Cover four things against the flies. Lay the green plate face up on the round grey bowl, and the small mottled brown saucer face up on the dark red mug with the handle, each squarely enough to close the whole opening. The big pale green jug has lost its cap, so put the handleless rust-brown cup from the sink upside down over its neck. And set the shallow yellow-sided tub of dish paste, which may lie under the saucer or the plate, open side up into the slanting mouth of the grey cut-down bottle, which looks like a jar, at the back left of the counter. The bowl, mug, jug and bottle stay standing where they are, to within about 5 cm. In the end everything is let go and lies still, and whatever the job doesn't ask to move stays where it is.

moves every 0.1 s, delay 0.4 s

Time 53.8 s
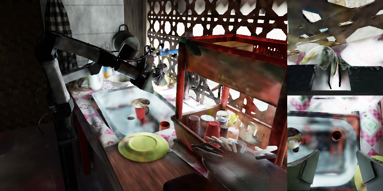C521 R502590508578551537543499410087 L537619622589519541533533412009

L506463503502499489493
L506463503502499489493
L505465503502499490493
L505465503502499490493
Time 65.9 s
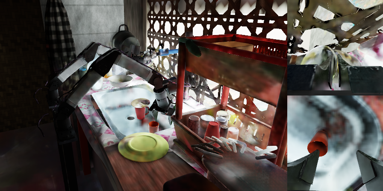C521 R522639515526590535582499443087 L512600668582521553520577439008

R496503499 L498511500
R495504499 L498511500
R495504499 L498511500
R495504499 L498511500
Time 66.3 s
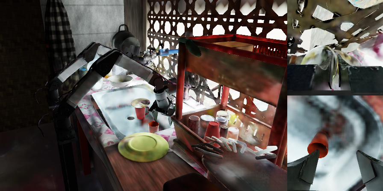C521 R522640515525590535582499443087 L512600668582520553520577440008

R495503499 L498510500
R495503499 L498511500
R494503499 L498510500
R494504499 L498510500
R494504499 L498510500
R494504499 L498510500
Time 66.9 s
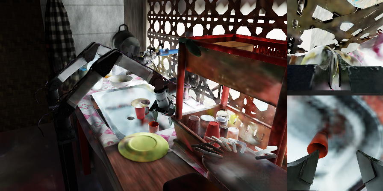C521 R522640515525590535582499443087 L512600668582520553520578440008

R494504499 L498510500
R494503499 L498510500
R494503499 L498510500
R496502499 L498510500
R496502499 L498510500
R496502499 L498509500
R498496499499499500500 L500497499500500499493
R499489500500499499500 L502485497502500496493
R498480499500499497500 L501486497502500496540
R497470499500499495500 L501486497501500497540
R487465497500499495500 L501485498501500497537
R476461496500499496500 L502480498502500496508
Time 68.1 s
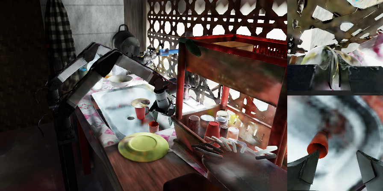C521 R522640515525590535582499443087 L512600668583520553520578440008

R463469494500500498500 L502480498502500496505
R460479494500500500500 L502480498502500496500
R466488495500500501500 L502480498502500496500
R477496499500500500500 L502480498502500496500
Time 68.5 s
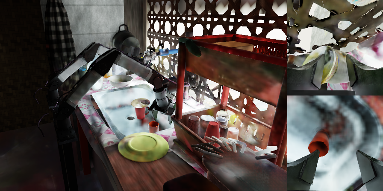C521 R520637515526590535582498443087 L511601668583520553519578440051

R484500502 L502481498502500496500
R488499503500500498500 L502481498502500496500
R496498504500500496500 L502482498501500497500
R504495505501500495500 L502483498501500497500
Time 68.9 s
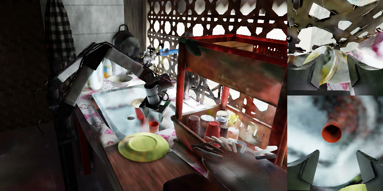C521 R508634513522591534582501443087 L511601668583520553519578440054

R504498505501501495500 L502483498501500497500
R503500504501501496500 L502483498501500497500
R501502503 L502483498501500497500
R500504503 L502483498501500497500
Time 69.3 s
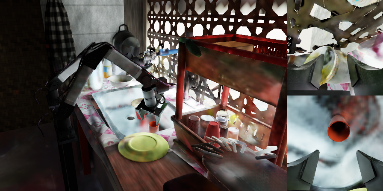C521 R504637514520592533583502444087 L512601668583519553520578440054

R499507503 L502483498501500497500
R498510503 L502484498501500497500
R497510502 L501484499501500497500
R496510501 L501485500
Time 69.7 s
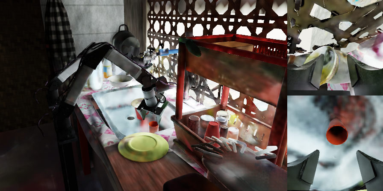C521 R506637515522591534584500445087 L512601668583519553520578440054

R495509500 L501485500501500497500
R495507500 L501485499501500497500
R495507500 L501485499501500497500
R494507500 L501485499501500497500
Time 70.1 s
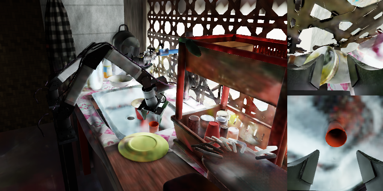C521 R507638516524591534584499446087 L512601668583519553520578440054

R494507500 L501485499
R494507500 L501485500501500497500
R494507500 L501485500
R494507500 L501486500
R496506500 L500487500
R499503500 L500488500
L500487500
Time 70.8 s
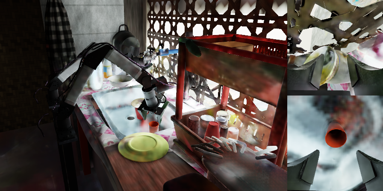C521 R507638516524591534584498445087 L512601668583519553520578441054

L500487499
L500487499
L500488500
L500488500
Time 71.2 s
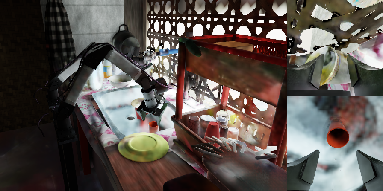C521 R506640516523591534583499444087 L512600668583519553520578441054

L500488500
L500487499
L500487499
L500488500
L500489500
L500490500
L500490500
L500490500
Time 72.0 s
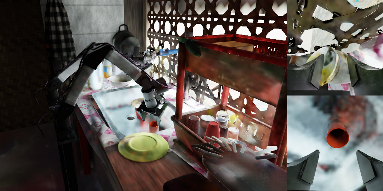C521 R506640516524591534583499444087 L512600668583519553520578441054

L500491500
L501493500
L501496500
hold
hold
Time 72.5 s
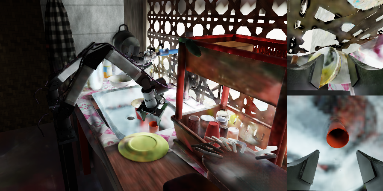C521 R506640516524591534583500444087 L512599668583518553521578441054

L500502500
R500503501 L500502500500500501533
R501506503 L500502500500500501533
R503512505 L500496500501500499520
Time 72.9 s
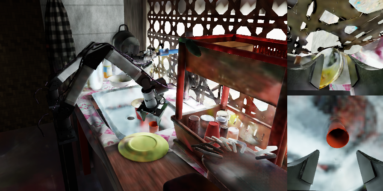C521 R506640516524591534583500444087 L512597668583517553522578441054

R505516508 L500490500501500498500
R506519510 L500478500502500495500
R508519512 L500467500504500493500
R510517512 L500457500505500491500
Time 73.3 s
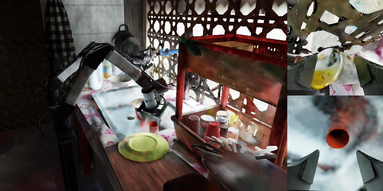C521 R506641516523591534583500444087 L512597668583516553522578441086

R512515511 L500451500505500490500
R512509510501500497500 L499450499506500489500
R513505509501500496500 L498452499505500490500
R513498507501500496500 L495458497505500491500
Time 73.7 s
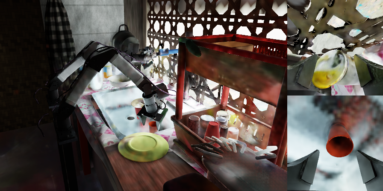C521 R506649518521592533583501444087 L512591668584512553525578443086

R513495506501500496500 L493462496504500492500
R512493505501500496500 L485469491503500494500
R512493505501500497500 L479477488502500496500
R511493505501500497460 L472491482499500499500
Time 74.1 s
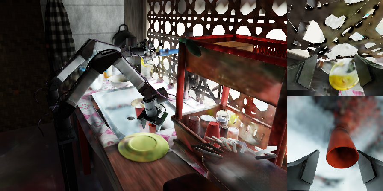C521 R506654519520592533583502444087 L512575668584499554534578447086

R511493505501500497460 L470499479497500500500
R510492505501500497460 L471510474491500501500
R510492505501500497460 L474515471487500501500
R510492505501500497460 L480519471481499501500
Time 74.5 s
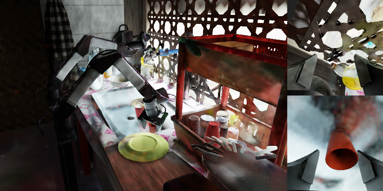C521 R506655520521592533583502444079 L506560666584489553541577450086

R510492505501500497460 L484524473476499502500
R510492505501499497490 L487531475472499505500
R510493505501499497490 L487542476469500508500
R507495503 L486549476468500510500
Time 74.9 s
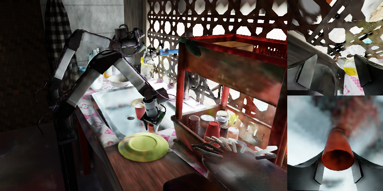C521 R507655520521592533583502444054 L496554657584490553543572446086

R504497502 L486553474467500511500
R503497502 L486554473467500512500
R503497502 L485553472467500512500
R503497502 L484550472467500512500
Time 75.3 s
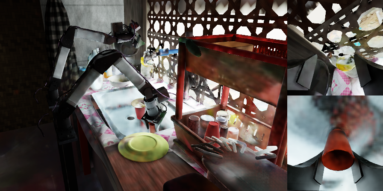C521 R508654520523591534583500444054 L492548649584494554548555432086

R503497502 L484546471468500511500
R503497502 L484542469468501510500
R503497502 L484537467468502508500
R503497502 L484532465468503507500
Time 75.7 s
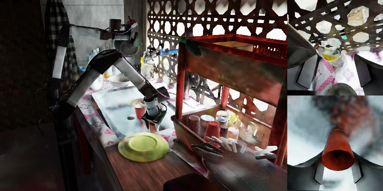C521 R508654520523591534583500444054 L489551643585507552546537420086

R502498501 L484529465469503507500
L485528464469503506500
L485528463469503506500
L485528462468503507500
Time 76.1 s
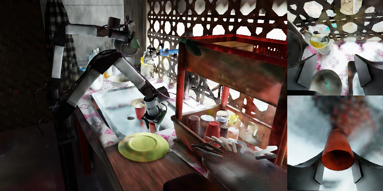C521 R509653521523591534583500444054 L483556635584524548547511412086

L484528462468504507500
L483529462468504507500
L482527462468504507500
L481528462468503507500
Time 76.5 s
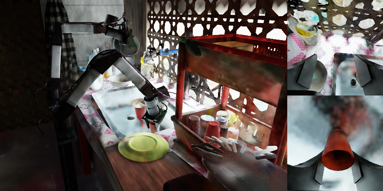C521 R509653521523591534583500444054 L479556627585533540546487412086

L481532463467503508500
L481538463467504510500
L480540463466504510500
L480540464466504510500
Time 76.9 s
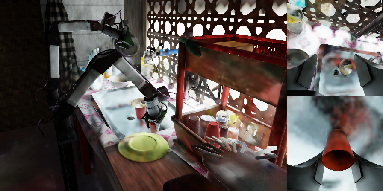C521 R509653521523591534583500444054 L476555618588539528543463418086

L479537465466503510500
L479533466467503509500
L479532467467503509500
L480531468467503509500
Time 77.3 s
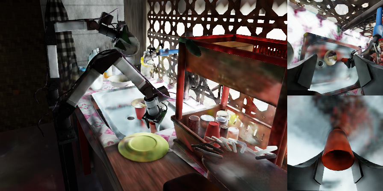C521 R509653521523591534583500444054 L472555609589543515540442429086

L481529469467503508500
L482526469467503507500
L483523469468502506500
L485520470468502504500
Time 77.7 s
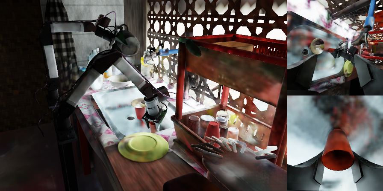C521 R509653521523591534583500444054 L467558600589545500539425447086

L486518470469502503500
L487517470469503503500
L489515472472503503500
L492514477476503503500
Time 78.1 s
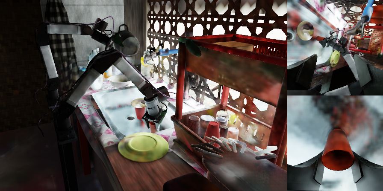C521 R509653521523591534583500444054 L461561592588545487540413470086

L493514480480503504500
L494515481482504504500
L494517481484504504500
L494519483486504505500
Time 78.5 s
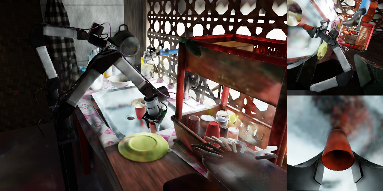C521 R509653521523591534583500444054 L457562585589539477538408493086

L495519485488504505500
L495519486489504505500
L494520486489504505500
L494521486489504505500
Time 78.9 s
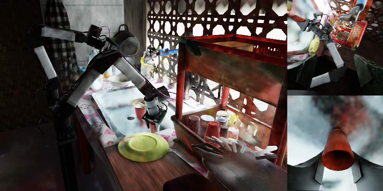C521 R509653521523591534583500444054 L455561582590533472536407507086

L496520488492504506500
L497519491494504506500
L498520493496504506500
L498520493496503506500
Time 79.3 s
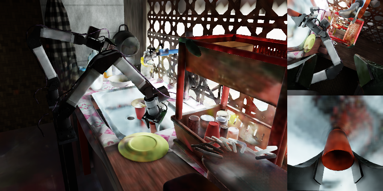C521 R509653521523591534583500444054 L454561579590530469535408514086

L498520493496503506500
L498521494497503506500
L498522494497503506500
L498522494497503506500
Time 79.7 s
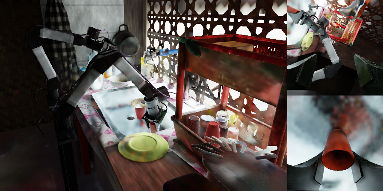C521 R509653521523591534583500444054 L454561578590529468535408517086

L498522494497503506500
L497523494497503506500
L497523494497504506500
L497524494497504507500
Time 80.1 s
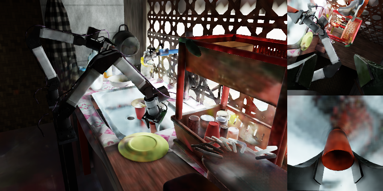C521 R509653521523591534583500444054 L454560578590528468535408517086

L498524494497504507500
L498524495497503507500
L498524495497503507500
L498524495497503507500
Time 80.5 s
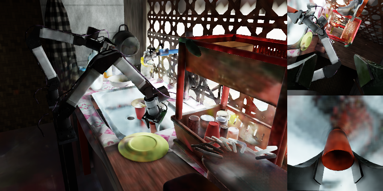C521 R509653521523591534583500444054 L454560578591528468534408517086

L498524495497503507500
L498524495497503507500
L498521495498503506500
L499516496498503505500
L501512497499502504500
L501511498499501504500
L501511499499501504500
L501511499499501504500
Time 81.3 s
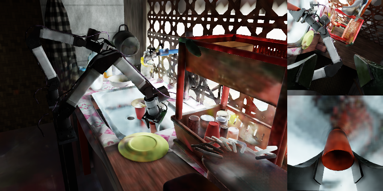C521 R509653521523591534583500444054 L453563577589529466537409518086

L501511500499501504500
R500492500 L507513497499501504500
R500484500 L512515495499501504500
R501469501 L520518492499500504500
R502455501 L525516493
R503457501 L522511498
R501449503504501498490 L521506501501497500500
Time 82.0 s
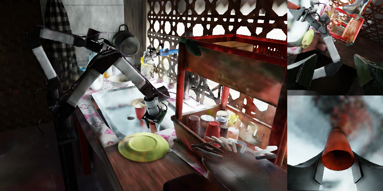C521 R509653521523591534583500444054 L453563577589529465537409518086

R497447505507501500490 L521503502501496499500
R495458504506501501490 L518501502501497499500
R492458508511501502490 L515498504501497499500
R488459510515503503490 L512495506502496498500
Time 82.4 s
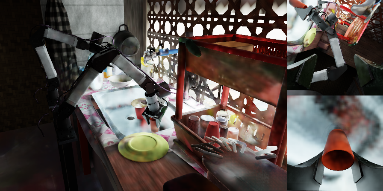C521 R509646521522591534583501444054 L458569572586532461542411518086

R484458512521504505490 L511494507502496498500
R483456514525505506490 L510495506502497498500
R480458516527505508490 L510495506501497499500
R475462518528504510490 L509495505501497499500
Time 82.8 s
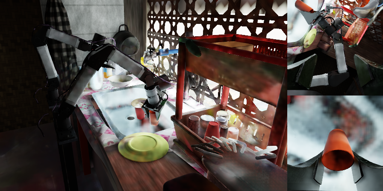C521 R508636524521589540584505446054 L460571571586533461542411519086

R472465519528504511490 L509495505501497499500
R473463520529504511490 L509495505502497499500
R474459521530504510490 L509495505502497499500
R478455523530504507490 L509495505502498498500
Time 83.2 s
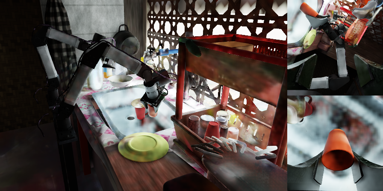C521 R506626527519579558582520446054 L460570571586533462542411519086

R479451526530504506490 L509495505501498499500
R480447527529503505490 L509495505501498499500
R486455522524502503490 L509495505
R486455523522502502490 L509496505
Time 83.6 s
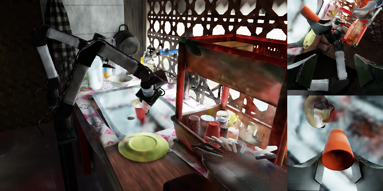C521 R498619532512565575576543451054 L460570571587533462542411519086

R483455525522502502490 L509496505
R482457524521502503490 L507497504
R482451527522501502490 L506499504
R482448528523500501490 L506499504
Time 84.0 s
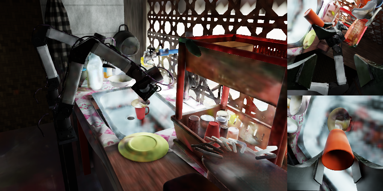C521 R492609538512547588571558459054 L460570572587532462542411519086

R483451525521500501490 L506499504
R482449525522500500490 L506499504
R482447524522501500490 L506499504
R481449522521501500490 L505499504
